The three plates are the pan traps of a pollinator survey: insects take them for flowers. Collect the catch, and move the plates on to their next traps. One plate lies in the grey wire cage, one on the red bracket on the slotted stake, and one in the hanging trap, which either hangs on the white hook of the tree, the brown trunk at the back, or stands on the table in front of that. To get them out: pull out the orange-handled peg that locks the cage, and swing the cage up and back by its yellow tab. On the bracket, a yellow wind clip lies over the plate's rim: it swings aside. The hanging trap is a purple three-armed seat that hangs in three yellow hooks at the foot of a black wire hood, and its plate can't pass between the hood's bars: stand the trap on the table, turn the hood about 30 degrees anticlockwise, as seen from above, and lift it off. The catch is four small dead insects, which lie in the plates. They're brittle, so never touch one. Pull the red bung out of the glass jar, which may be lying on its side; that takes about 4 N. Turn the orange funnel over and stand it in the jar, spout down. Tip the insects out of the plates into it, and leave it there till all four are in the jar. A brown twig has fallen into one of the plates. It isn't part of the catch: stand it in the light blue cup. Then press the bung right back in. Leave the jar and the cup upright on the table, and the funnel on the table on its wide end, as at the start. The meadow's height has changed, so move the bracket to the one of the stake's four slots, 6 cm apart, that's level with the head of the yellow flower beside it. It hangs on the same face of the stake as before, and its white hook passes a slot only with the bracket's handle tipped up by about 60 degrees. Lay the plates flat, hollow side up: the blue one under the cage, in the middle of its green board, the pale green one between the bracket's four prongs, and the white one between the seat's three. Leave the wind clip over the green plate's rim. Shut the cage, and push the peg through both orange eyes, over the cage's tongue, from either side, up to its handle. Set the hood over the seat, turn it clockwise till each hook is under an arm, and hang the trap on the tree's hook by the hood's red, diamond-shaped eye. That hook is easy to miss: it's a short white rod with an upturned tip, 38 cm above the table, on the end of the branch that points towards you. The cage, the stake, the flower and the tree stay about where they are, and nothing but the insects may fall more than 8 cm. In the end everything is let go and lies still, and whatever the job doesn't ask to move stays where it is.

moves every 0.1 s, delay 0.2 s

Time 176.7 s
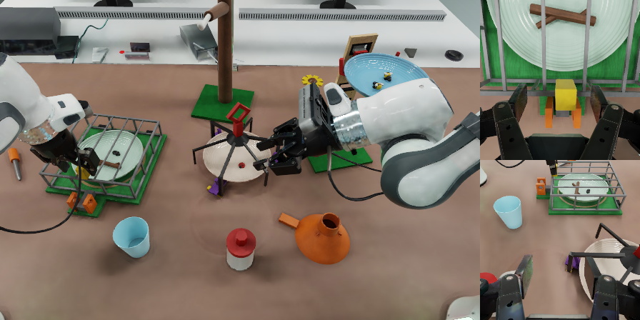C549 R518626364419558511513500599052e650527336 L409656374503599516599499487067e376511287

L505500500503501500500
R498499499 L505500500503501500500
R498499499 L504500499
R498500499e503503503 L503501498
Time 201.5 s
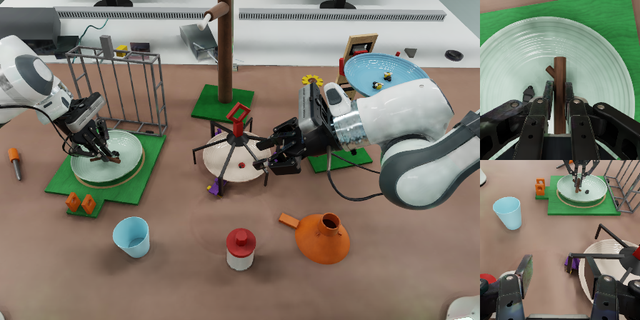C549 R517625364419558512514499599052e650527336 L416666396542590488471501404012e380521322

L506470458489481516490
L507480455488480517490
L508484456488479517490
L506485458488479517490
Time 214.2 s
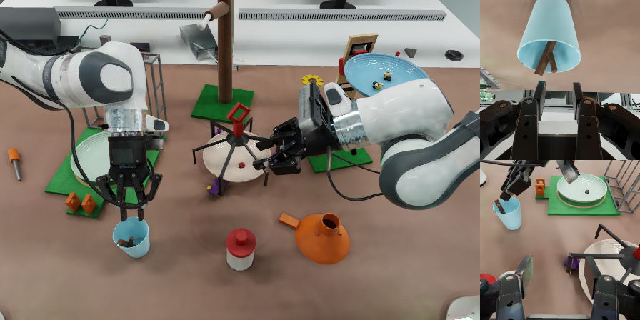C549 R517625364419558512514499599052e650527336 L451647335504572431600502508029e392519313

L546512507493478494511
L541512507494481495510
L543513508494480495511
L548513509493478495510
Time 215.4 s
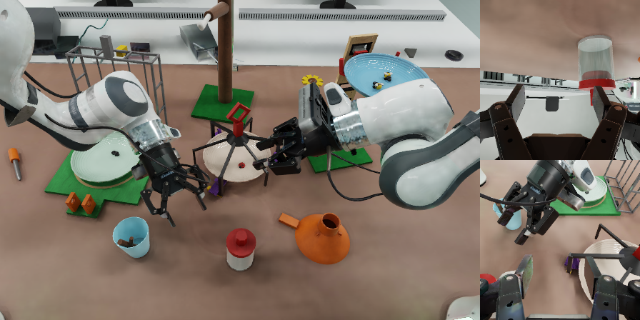C549 R517625364419558512514499599052e650527336 L484653339550555433581499559076e397527325

L532513498498489498500
L530513496499490498500
L528512495499492498500
L522510497500493498500
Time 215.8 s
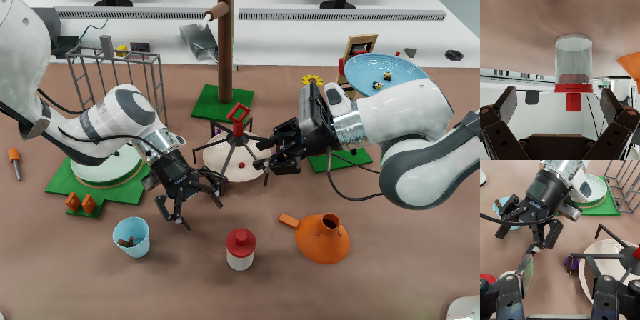C549 R517625364419558512514499599052e650527336 L493657339558551437573501568085e400530328

L518509499501494499500
L515508500501495499500
L514507499501495498500
L514507499501495498500
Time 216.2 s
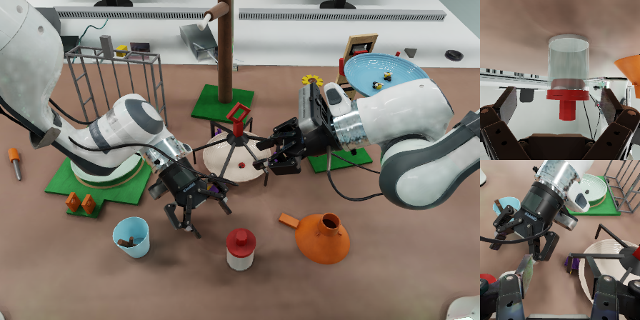C549 R517625364419558512514499599052e650527336 L498659337560550438571502570085e402532329

L514507498502495498500
L514508498502496498500
L512506499502496498500
L510505501502496498500
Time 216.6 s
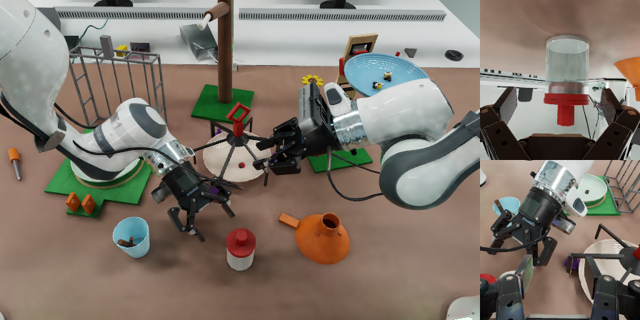C549 R517625364419558512514499599052e650527336 L500660335561550438570503571085e403533330

L508504503502496498500
L507503504503496498500
L507503504503496498500
L507502504503496498500
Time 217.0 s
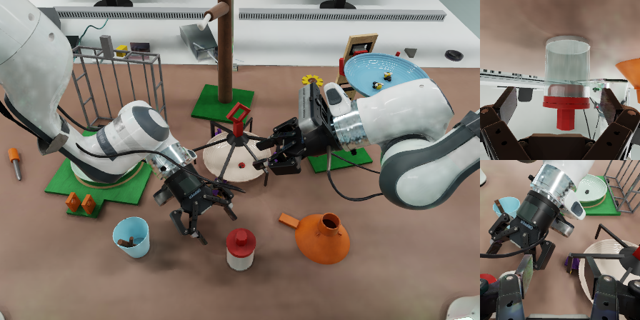C549 R517625364419558512514499599052e650527336 L501661334561550438570503571085e404533330

L507502503502496498500
L506502503502496498500
L506502503502496498500
L506502503502496498500
L506502503502496498500
L506502503502496498500
L505502502502498498500
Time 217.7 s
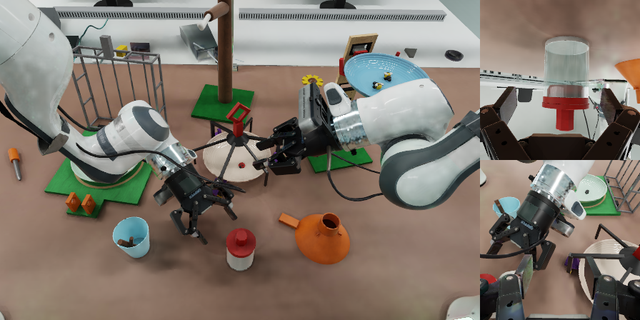C549 R517625364419558512514499599052e650527336 L501661335561550438570503571085e404533330

L502502500
hold
hold
hold
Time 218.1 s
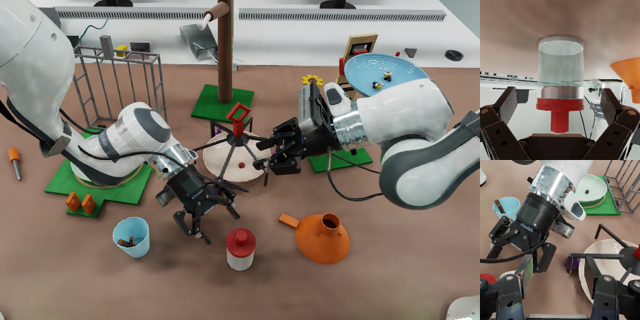C549 R517625364419558512514499599052e650527336 L503662335563550440569501573085e404534330

hold
hold
hold
hold
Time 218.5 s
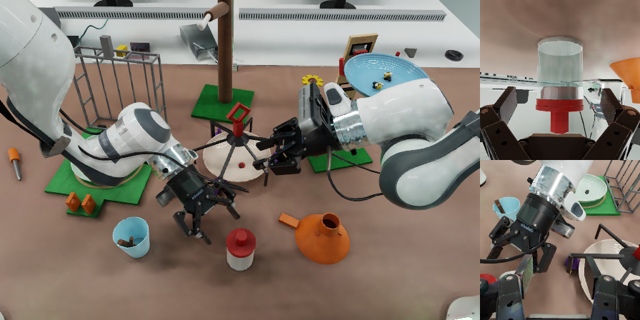C549 R517625364419558512514499599052e650527336 L503662335563550440569501573085e404534330

hold
hold
L498500499
hold
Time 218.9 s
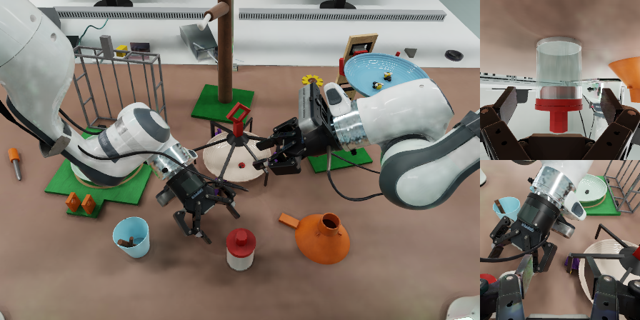C549 R517625364419558512514499599052e650527336 L503662335563550441568500573085e404534331

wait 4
L504502496
L508506491
L513510487
L516514484
L514513487
L514513488
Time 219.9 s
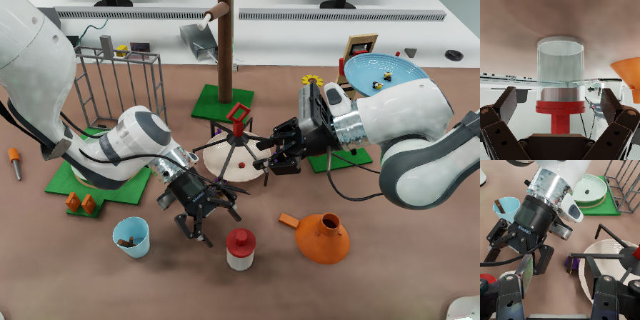C549 R517625364419558512514499599052e650527336 L505663333564550441568500573085e405534331

L515512491
L515511493
L515509495
L515508497
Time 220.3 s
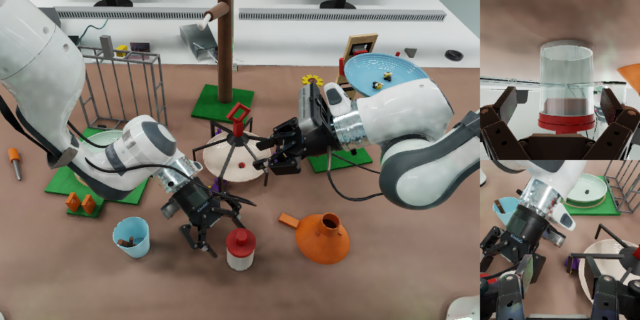C549 R517625364419558512514499599052e650527336 L507666329563550441568501573085e407536331

L515508498
L515508498
L515508497
L514508497
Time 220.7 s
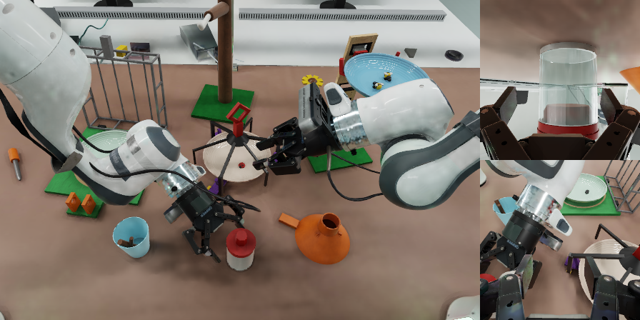C549 R517625364419558512514499599052e650527336 L509668327563550441568501573085e408537332

L512507498
L510505500
L509504502
L509503503
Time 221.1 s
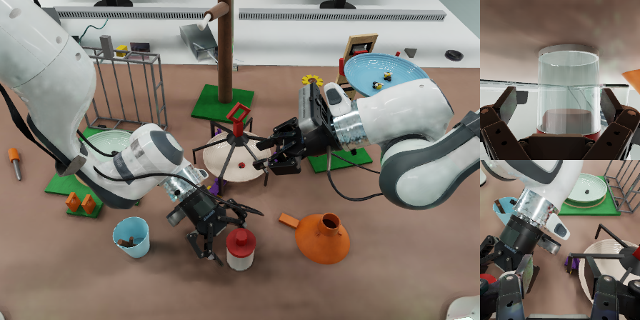C549 R517625364419558512514499599052e650527336 L510669325563550441568501573085e409538332

L509503503
L509503503
L508503502
L507504502
L505503501
L503503501
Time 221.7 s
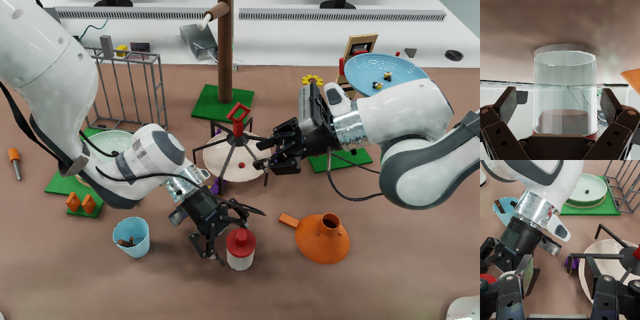C549 R517625364419558512514499599052e650527336 L512669326563550441568500573085e410539332

L502502502
L501502502
L501501502
L501501501
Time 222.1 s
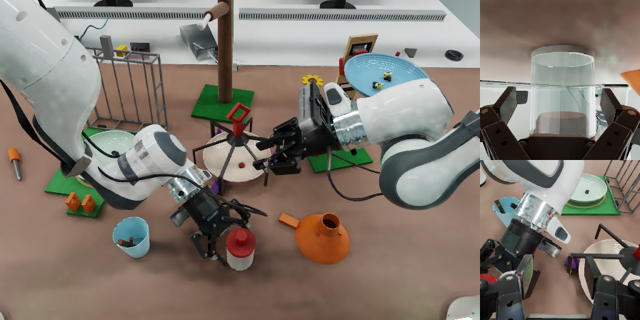C549 R517625364419558512514499599052e650527336 L512669326563550441568500573085e410539333

L501501501
L501501501
L501501501
L501501501
L501501501
L501502501
L500502502
L500501501
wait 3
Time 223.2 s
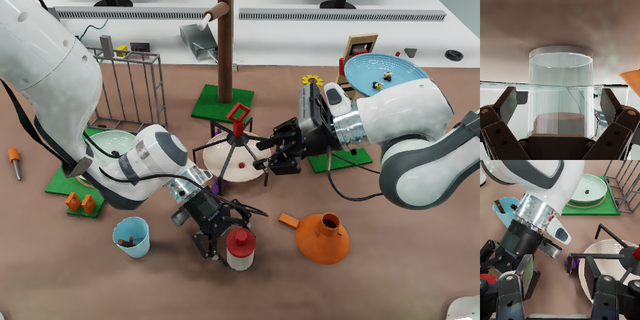C549 R517625364419558512514499599052e650527336 L513670326563550441568500573085e411540333

L499500501500499500460
L499500501500499500460
L499500500500500500460
L499500500500500500460
L498500500500500500460
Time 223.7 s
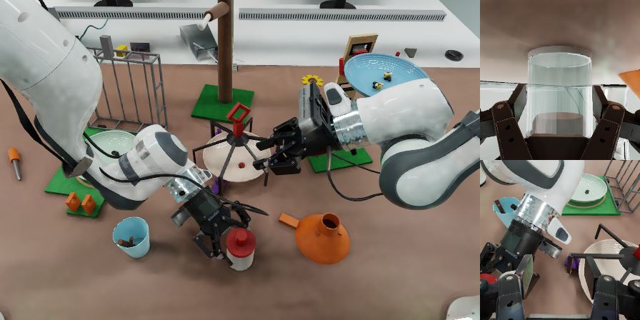C549 R517625364419558512514499599052e650527336 L513670326564550441568500573066e411540333

L498500500500500500460
L498500500500500500460
hold
hold
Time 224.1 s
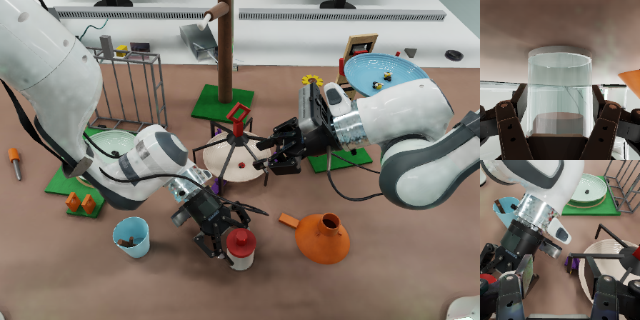C549 R517625364419558512514499599052e650527336 L513670326564550441568500574064e411540333

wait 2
R497503497499499497500
R494506493498498494500
R488512486496497487500
R482514482495496482500
R479513479495497477506
R479512479496498474506
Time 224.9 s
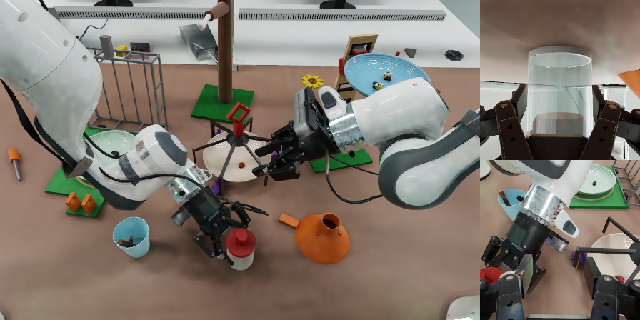C549 R517629360423563507510502599052e649526335 L513670326564550441568500574064e411540333

R483510478499498473508
R486509479501498472500
R490505479502499471505
R493502479503499471500
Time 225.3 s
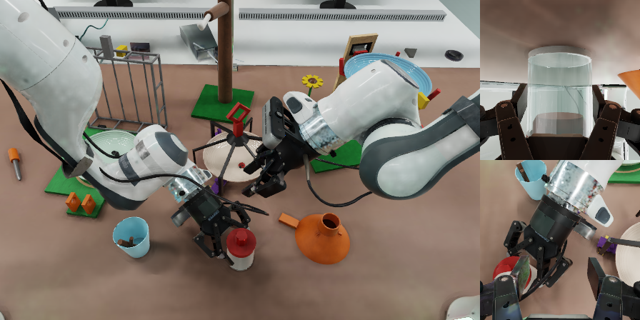C549 R511633350439579496503507600059e643523330 L513670326564550441568500574064e411540333

R495497479504499472505
R496493480505499472500
R498489480507499473505
R499484480508499473500
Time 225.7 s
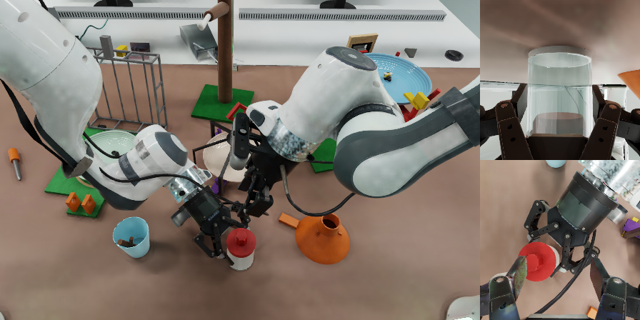C549 R510636338464593492499508600064e633518322 L513670326564550441568500574064e411540333

R500490484509499475505
R501498489509500478500
R500512499508501485500
R501523507506502491500
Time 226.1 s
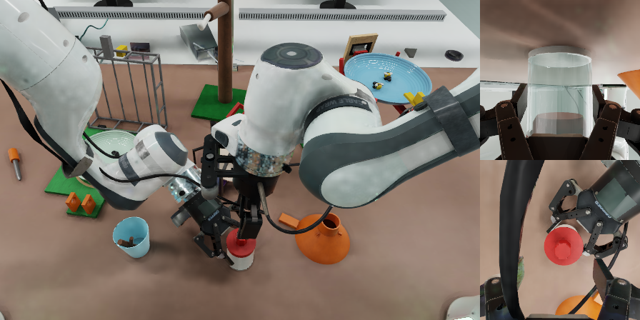C549 R510635327490599494494506600069e623516314 L513670326564550441568500574064e411540333

R503521515505503495500
R503525516503503497500
R500527514501503499500
R498524511
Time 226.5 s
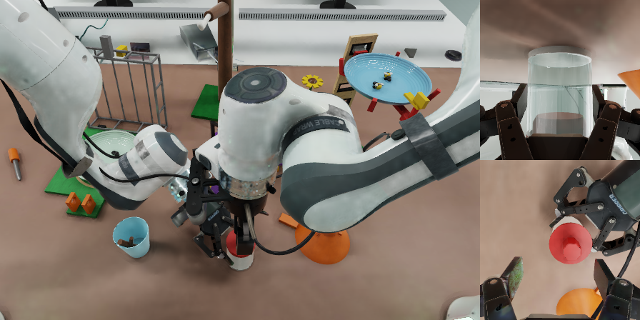C549 R510640325499600499494501600070e616518313 L513670326564550441568500574064e411540333

R497523508
R498521508
R498519509
R499515509503502500500
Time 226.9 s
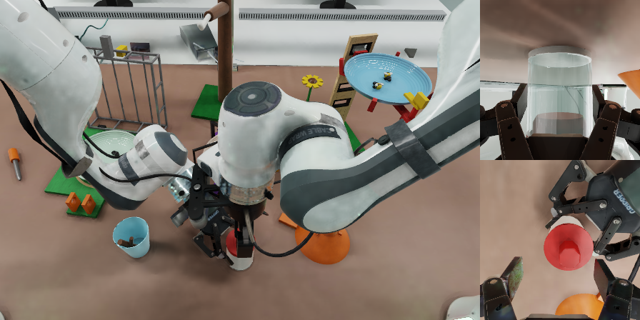C549 R511647326500600498495502600070e614520319 L513670326564550441568500574064e411539333

R499513509503502500500
R499512509503502500500
R499512510503502500500
R499513510503502500500
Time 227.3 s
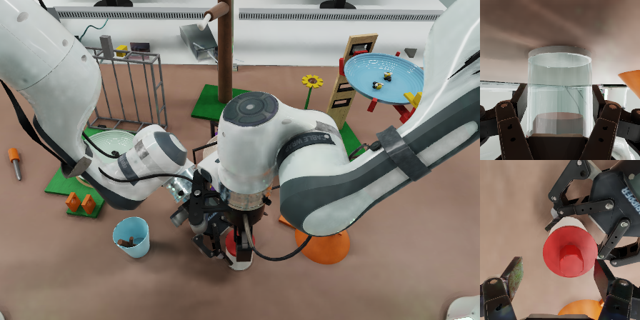C549 R510650325500600497495503600070e612522322 L512670326564550441568500574064e411539332

R499512510503502500500
R499509509503502500500
R499506509503502500500
R499504510503501501500
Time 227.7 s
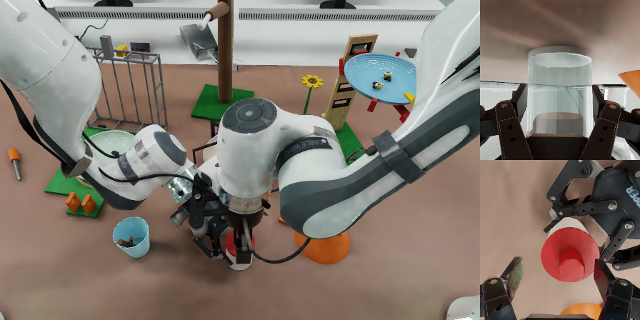C549 R510653325500600497495503600070e611523323 L512670326564550441568500574064e411539332

R499503511503501501500
R499503511503502500500
R500503511503502500500
R500503511503502500500
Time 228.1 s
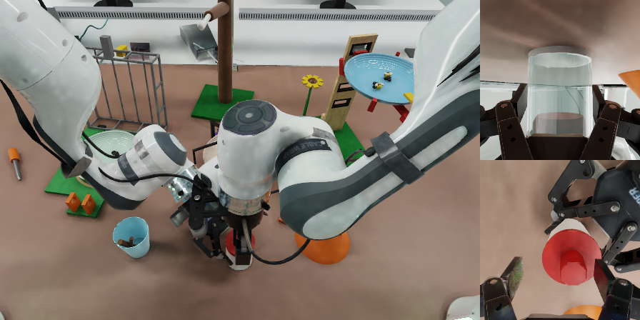C549 R510654325500600497495503600070e611524324 L512670326564550441568500574064e411539332

R500503510503502500500
R500503510503501500500
R500503510503501500500
R500503510503501500500
R500503510503501500500
R500503510503501500500
R500503509503502500500
R500502506
R499501503
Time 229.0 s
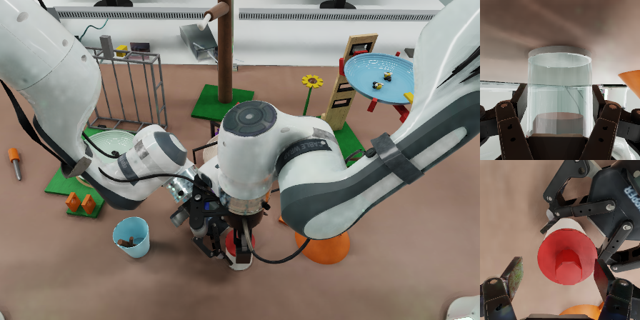C549 R510654327500600499495501600070e611524324 L512670326564550441568500574064e411539332

R498500502
R498499502
R498499502
R498499502
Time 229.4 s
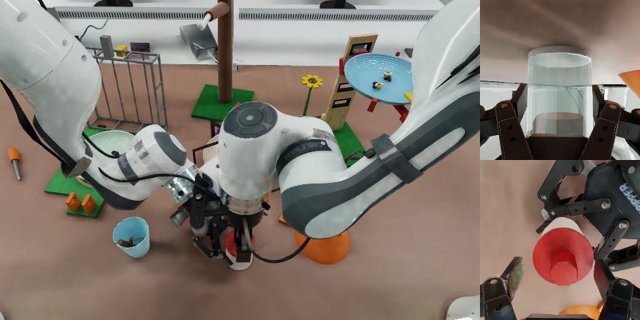C549 R511655327500600500496500600070e611524325 L512670326564550441568500574064e411539332

R498499502
R498499502
R498499501
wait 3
R499499501500500500460
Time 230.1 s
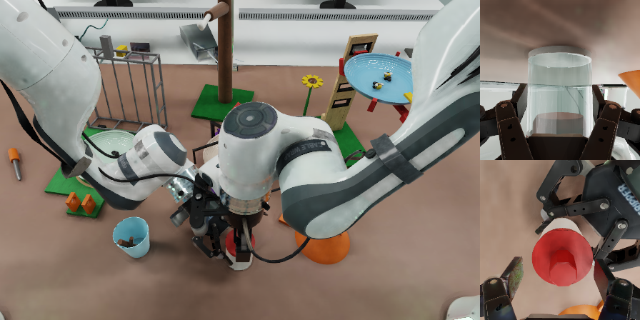C549 R510655328500600500497500600070e611524325 L512670326564550441568500574064e411539332

R499500501500500500460
R500500501500500500460
R500500500500500500460
R500500500500500500461
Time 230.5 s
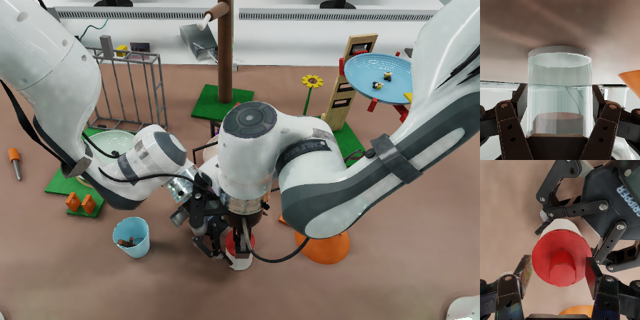C549 R510654328500600500497500600047e611524325 L512670326564550441568500574064e411539332

R500500500500500500471
R500500499499500500476
R500500499500500500476
R500500499500500500476
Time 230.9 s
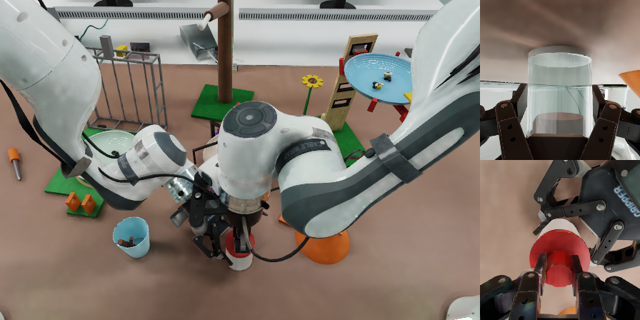C549 R510654328500600501497499600025e611524324 L512670326564550441568500573064e411539332

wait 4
R501495500
R501490500
R501484500
R501479500
R501471499
R501465499
R501459500
R501457500
R504466501
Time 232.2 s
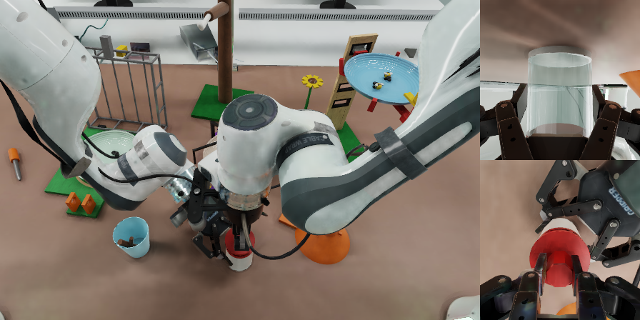C549 R510650328499600500498500600025e612523323 L512670326564550441568500573064e411539332

R509479502501498498490
R511489502500498497490
R511493502499498497490
R511494501499498497490
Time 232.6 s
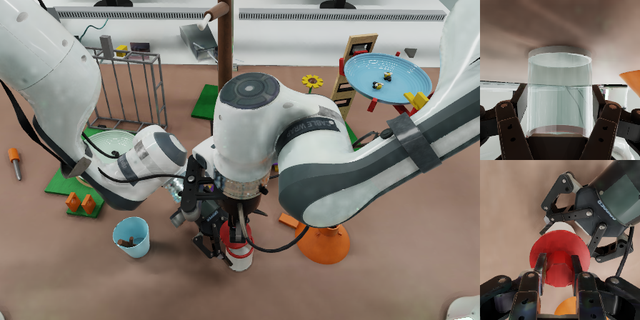C549 R507642327498600501498499600025e615520319 L512670326564550441568500573064e411539332

R509494501499498498490
R509494501
R509494501
R509494501
R509494500
R509494500
R508494501
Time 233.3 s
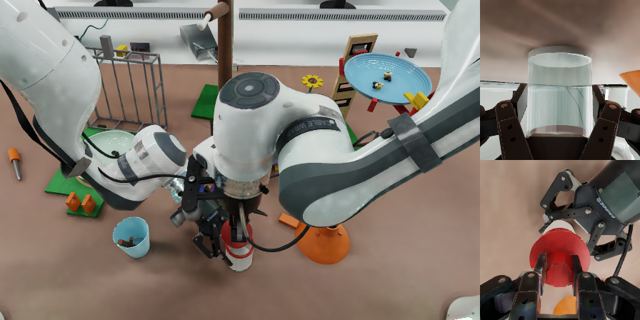C549 R508642328498600501498499600025e615520319 L512670326564550441568500573064e411539332

R508495501
R508495500
R508495500
R508495500
R508495500
R508495500
R507496501
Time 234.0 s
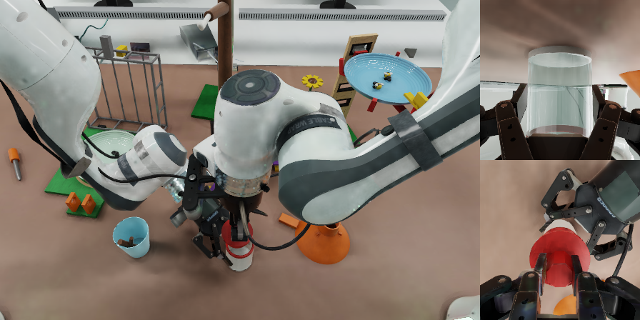C549 R508642328498600500497500600024e615520319 L512670326564550441568500573064e411539332

R505498501
R504500501
R503501500
R502502499
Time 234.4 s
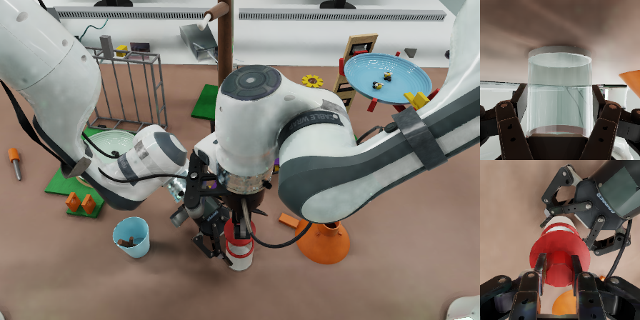C549 R510640328500600500496500600024e616519317 L512670326564550441568500573064e411539332

R501502499
R501502499
R501502499
R501502499
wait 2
L501501499500500500521
L501501499500500500522
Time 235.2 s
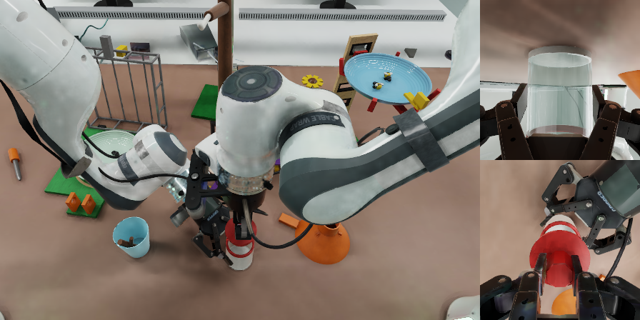C549 R510640328500600501496499600024e616519316 L512670326564550441568500574064e411539332

L501501499500500500522
L501500498500501500515
L501498496
L502498496
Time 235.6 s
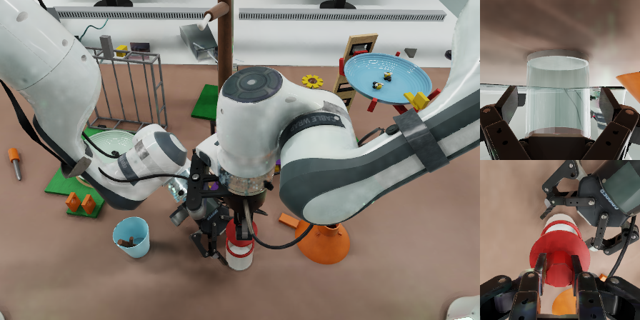C549 R510641328500600500496500600024e616519316 L512670327564551442567500574084e411539332

L502497496
L502497496
L502497496
L502497496
L502497496
L502497496
L502497496
L502497497
L502498498
